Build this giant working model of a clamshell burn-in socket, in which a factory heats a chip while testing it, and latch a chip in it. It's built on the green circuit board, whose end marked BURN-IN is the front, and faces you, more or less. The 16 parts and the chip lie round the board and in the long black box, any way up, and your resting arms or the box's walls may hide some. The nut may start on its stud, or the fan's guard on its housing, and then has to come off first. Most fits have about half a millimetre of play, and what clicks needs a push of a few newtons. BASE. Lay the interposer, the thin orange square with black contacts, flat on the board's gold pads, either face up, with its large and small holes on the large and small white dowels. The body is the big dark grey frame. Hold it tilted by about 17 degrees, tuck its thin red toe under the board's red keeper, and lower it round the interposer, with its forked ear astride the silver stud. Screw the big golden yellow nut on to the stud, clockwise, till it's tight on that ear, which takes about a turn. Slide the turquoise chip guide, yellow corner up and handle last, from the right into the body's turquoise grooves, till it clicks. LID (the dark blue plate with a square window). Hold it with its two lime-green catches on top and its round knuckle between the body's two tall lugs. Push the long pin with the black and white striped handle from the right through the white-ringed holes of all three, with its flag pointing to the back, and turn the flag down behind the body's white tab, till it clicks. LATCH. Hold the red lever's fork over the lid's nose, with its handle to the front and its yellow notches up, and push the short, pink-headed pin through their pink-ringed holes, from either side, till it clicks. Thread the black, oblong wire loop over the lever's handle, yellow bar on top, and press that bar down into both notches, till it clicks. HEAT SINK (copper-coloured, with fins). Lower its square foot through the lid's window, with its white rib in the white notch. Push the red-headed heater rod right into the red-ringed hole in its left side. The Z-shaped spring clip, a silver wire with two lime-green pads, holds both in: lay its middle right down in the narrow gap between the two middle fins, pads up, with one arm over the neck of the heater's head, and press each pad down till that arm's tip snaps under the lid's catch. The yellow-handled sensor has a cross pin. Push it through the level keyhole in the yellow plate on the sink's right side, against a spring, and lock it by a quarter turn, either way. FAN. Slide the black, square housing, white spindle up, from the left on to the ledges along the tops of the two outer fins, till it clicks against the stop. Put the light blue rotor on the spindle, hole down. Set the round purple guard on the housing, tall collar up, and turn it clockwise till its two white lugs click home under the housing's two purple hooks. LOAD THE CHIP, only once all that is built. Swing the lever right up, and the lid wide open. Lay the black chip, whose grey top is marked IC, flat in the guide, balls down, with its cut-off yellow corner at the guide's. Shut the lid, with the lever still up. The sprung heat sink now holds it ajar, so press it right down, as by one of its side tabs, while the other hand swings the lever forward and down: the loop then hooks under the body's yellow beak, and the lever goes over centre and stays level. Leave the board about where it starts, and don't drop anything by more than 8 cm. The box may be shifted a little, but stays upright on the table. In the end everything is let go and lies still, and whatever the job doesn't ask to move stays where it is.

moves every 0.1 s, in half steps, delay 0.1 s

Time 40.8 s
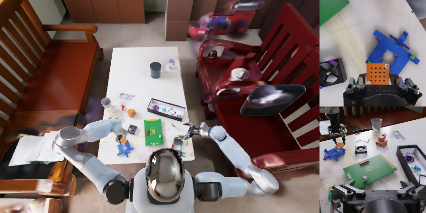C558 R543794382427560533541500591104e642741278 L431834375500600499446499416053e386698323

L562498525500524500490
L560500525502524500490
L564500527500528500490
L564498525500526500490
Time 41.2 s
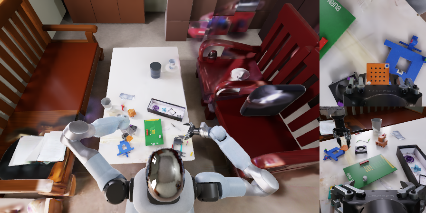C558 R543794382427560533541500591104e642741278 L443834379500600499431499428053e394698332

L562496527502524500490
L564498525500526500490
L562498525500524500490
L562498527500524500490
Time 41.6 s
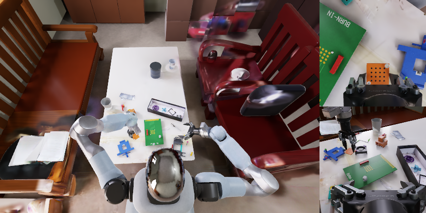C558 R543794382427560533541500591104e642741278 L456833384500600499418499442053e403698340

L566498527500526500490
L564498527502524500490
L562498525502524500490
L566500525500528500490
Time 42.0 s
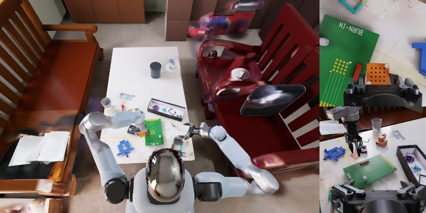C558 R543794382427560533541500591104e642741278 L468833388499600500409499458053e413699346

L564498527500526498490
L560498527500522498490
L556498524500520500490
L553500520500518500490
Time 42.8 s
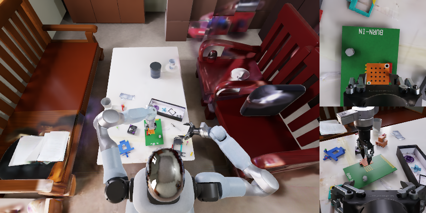C558 R543794382427560533541500591104e642741278 L487833395499600500401499485053e428704353

L514520503498502500490
L512516503498504500490
L510512503e498524502
L508512505e492526501
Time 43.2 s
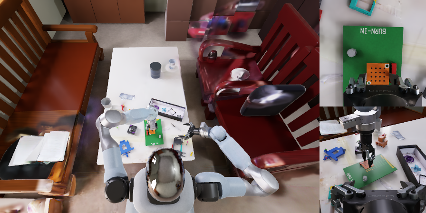C558 R543794382427560533541500591104e642741278 L489836396499600500401499487053e430706354

L510512501500500498490
L508512503
L508508503500502498490
L508504503
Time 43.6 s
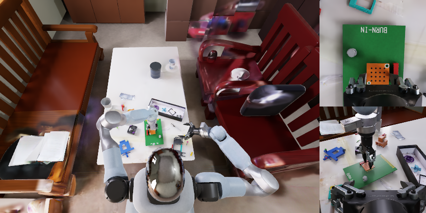C558 R543794382427560533541500591104e642741278 L489838396499600500401499488053e429710354

L506502500
L504502500
L504502500
L504500500
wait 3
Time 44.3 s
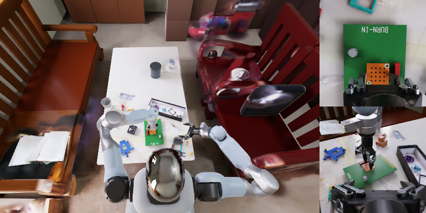C558 R543794382427560533541500591104e642741278 L490838396500600500401500489053e430710355

hold
L502506500
L502510498500500502490
L500510498
L498506500
L496504502e494510500
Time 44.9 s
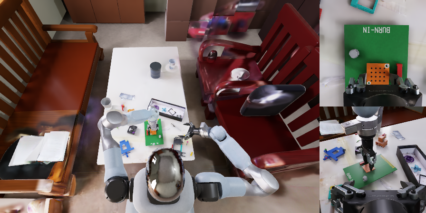C558 R543794382427560533541500591104e642741278 L491840396499600500401499489053e430711355

L496502500e494510500
hold
hold
hold
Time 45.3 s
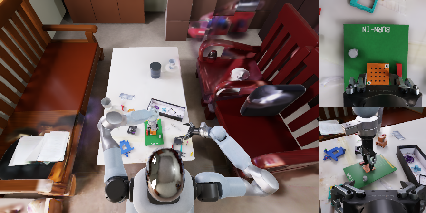C558 R543794382427560533541500591104e642741278 L491840396499600500401499489053e430712355

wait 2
L496500500
L496504500
L498510500
L500510500
L500508500e492522497
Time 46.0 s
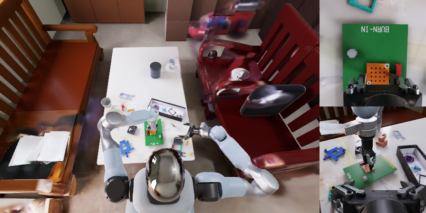C558 R543794382427560533541500591104e642741278 L490841396499600500401499489053e429713355

L500510500e490524497
L500508500
L500504500
L500500500
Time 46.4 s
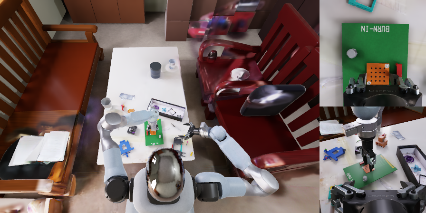C558 R543794382427560533541500591104e642741278 L490842396499600500401499489053e428715355

hold
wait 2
L500500500500500500514
L500500500500500500511
L500500500500500500509
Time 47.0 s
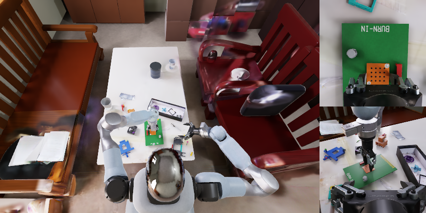C558 R543794382427560533541500591104e642741278 L490842396499600500401499489057e428716355

hold
hold
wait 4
L500490500
L500478500
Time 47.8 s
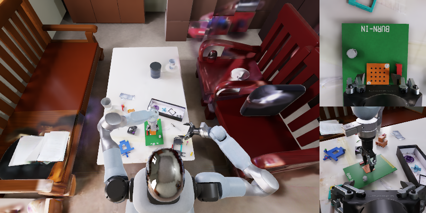C558 R543794382427560533541500591104e642741278 L490842396499600500401499489062e428715354

L502446502
L504422502
L504444504
L504480502
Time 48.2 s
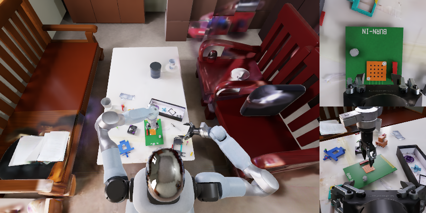C558 R543794382427560533541500591104e642741278 L490832396499600500401499488062e426710354

hold
hold
hold
R508528495500494498460 L479486490507502490500
R519556489498488494460 L457472485511504481500
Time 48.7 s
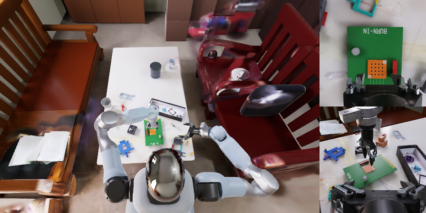C558 R543795382427560532539499592094e642742278 L490830396502600502401502490062e421708351

R523562492496490494465 L447468482511502481500
R523560494496490494484 L456468477511504481500
R523566492496488494495 L454464476514504479500
R523560494496490496500 L453468478511504481500
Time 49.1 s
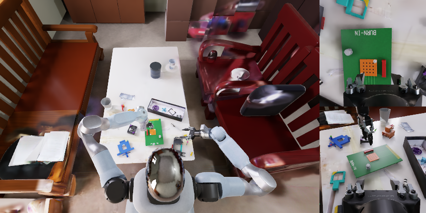C558 R547808379427564524531500595060e641745280 L479823394517598512402518492062e402705339

R523560494498490494500 L456468477512504479500
R525566492498488494500 L453466478512504477500
R521562490496488494500 L451470480511502481500
R523562492496490494500 L455468481511502481500
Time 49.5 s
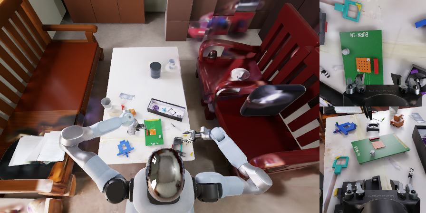C558 R552821377428568516522500598060e638750282 L469817390531593520405533497062e384706322

R523564492496488494500 L453464478514504477500
R523562490496488494500e483534511 L453468482511502481500
R512532499e488522503 L451468480511502481500
R504508502 L449462482516504477500
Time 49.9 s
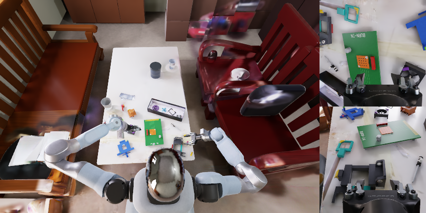C558 R555831375430571510515501599060e636754284 L461811387544586526411545502062e374708305

L451470484512502479500
L455468485511502481500e480510420
L451466486513502481500e484510421
L449472488511500481500
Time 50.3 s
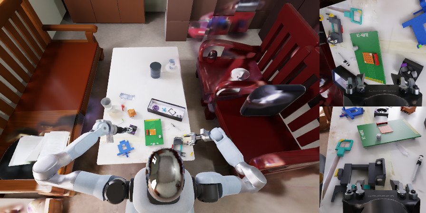C558 R555831375430571510515501599060e636755284 L451803383559574533420559511062e368712286

L468486494505498488500
L474490496505498492500
L476484494507502490500
L470486496505500492500
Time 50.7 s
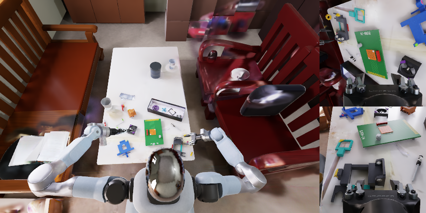C558 R555831376430571510515501599060e636755284 L446800381564568535425564514062e367714277

L476488496504500494500
L482488499504500494500
L484492499504500494500
L486494499
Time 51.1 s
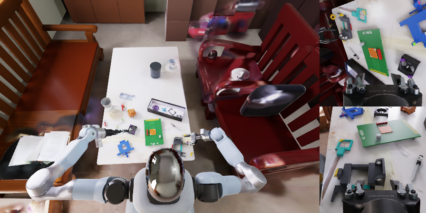C558 R555831376430571510515501599060e636755284 L443797380568564537428567517062e366715272

L486494499502500496500
L488494499
L486496499502500496500
L492496499
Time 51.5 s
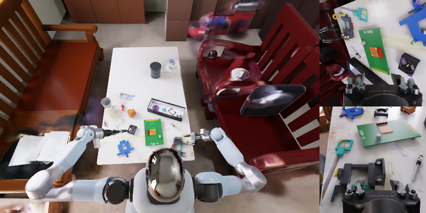C558 R555831376430571510515501599060e636755284 L441796379570561537430569519062e366716270

L494500502
hold
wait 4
R482516503
R467530506
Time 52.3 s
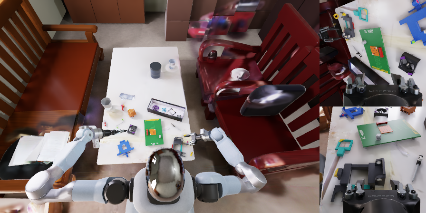C558 R554832376430571510515500599060e635756285 L440796379570560538430569519062e366716270

R462530503
R474524504
R480518504
R482516503
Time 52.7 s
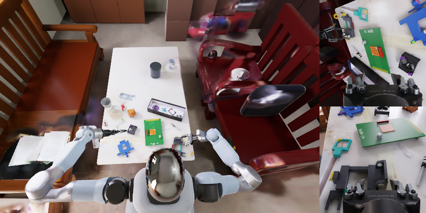C558 R549837376430571510515501599060e633761286 L440796379570560538430569519062e366716270

R486514503
R490510501
R492508501
R492508501
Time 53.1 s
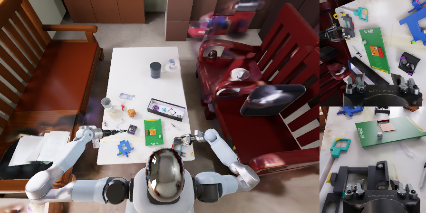C558 R546840377430571510515501599060e631763287 L440796379570560538430569519062e366716270

R490508501
R492510501
R492510501
R494506502500502500460
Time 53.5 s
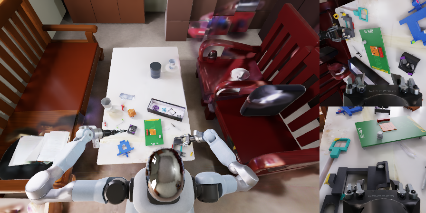C558 R544842377430571510515501599060e630764288 L440796379570560538430569519062e366716270

R496500502500502500460
R498500498500500500460
R498500498500500500460
R498500498500500500460
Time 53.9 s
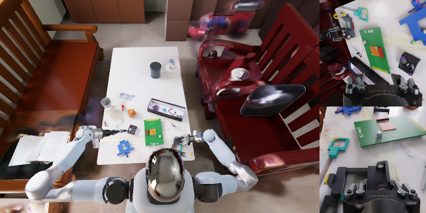C558 R544842377430571511516500599046e630764288 L440796379570560538430569519062e366716270

R498500498500500500460
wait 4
R498468500
R498436502
R474432520502496498490
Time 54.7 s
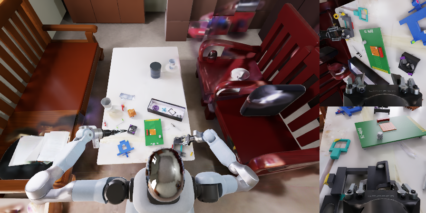C558 R544839376430571510516502599046e630763288 L440796379570560538430569519062e366716270

R451448534502492494490
R450466530502492494490
R449478532502492494490
R445486536501492492490
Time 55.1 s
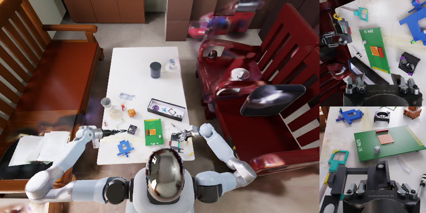C558 R536830382434575507511500599046e627765297 L440796379570560538430569519062e366716270

R437486539501492492490
R441488542501492492490
R441488542501492492490
R443488542501492492490
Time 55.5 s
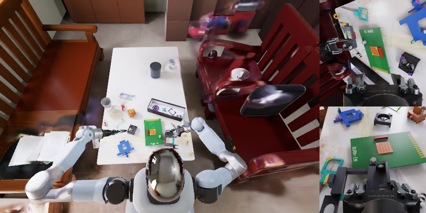C558 R523828389438578503505500600046e618768310 L440796379570560538430569519062e366716270

R443488542501492490490
R441490542501492490490
R441488542501492492490
R443490540501492492490
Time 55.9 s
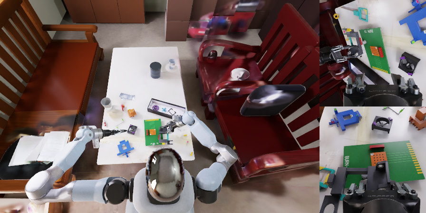C558 R510826396443582499499500600046e607768324 L440796379570560538430569519062e366716270

R443490540501492490490
R443492538499492490490
R443492540499492492490
R451494536501494492490
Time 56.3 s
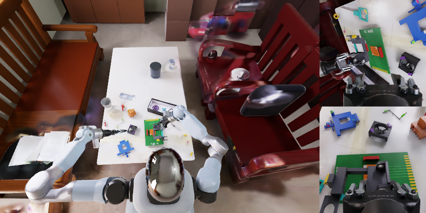C558 R499825402448585496493501600046e597765335 L440796379570560538430569519062e366716270

R462494531500494494490
R470494526500496494490e465466537
R480496521e480468531
R489506513500498496490
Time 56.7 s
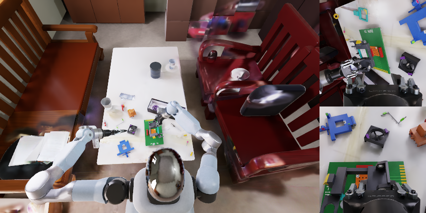C558 R491824407452587494489501599046e587761343 L440796379570560538430569519062e366716270

R493516510
R493516508
R497512508
R496510506e497488508
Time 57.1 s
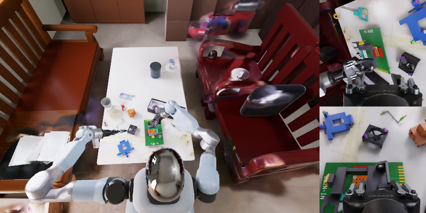C558 R489826409453588493489501599046e585759345 L440796379570560538430569519062e366716270

R496512506e497486510
R499508508
R497508508500498498490
R494504506
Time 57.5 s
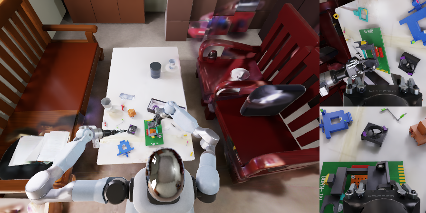C558 R488829409453588493488502599046e584758346 L440796379570560538430569519062e366716270

R498500504
R502498504
R502498504
R502498504
R502498504
hold
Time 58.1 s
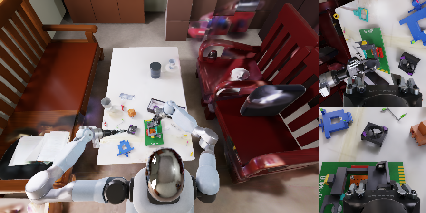C558 R488830410454588493488502599046e583758346 L440796379570560538430569519062e366716270

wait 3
R502504500
R504508502502502500490
R504508502
R502506498
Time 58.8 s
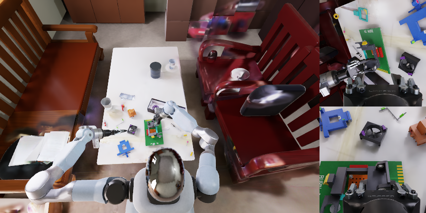C558 R489831410454588494488501599046e583758346 L440796379570560538430569519062e366716270

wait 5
R500504500
R500508500
R500512500
R500508500
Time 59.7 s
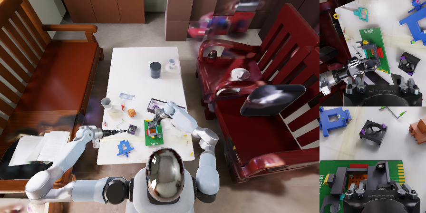C558 R488832410454588494489501599046e583759345 L440796379570560538430569519062e366716270

R496508498500500502490
R492510499500500506490
R492508497
R492506497497500512490e506502496
